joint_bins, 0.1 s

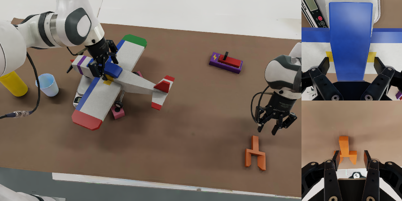R joints 11 -2 -16 -136 2 105 3, 355 -423 66, -48 7 -87, -13 -99 0, 50. L joints -22 3 2 -117 -19 119 -79, 517 201 141, -11 -27 -96, 95 -30 -2, 88. Camera -4 8 856, 49 3 -87, 9 -100 2

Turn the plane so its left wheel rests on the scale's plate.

128 128 128 128 128 128 128 144 128 128 128 128 128 128 128 139
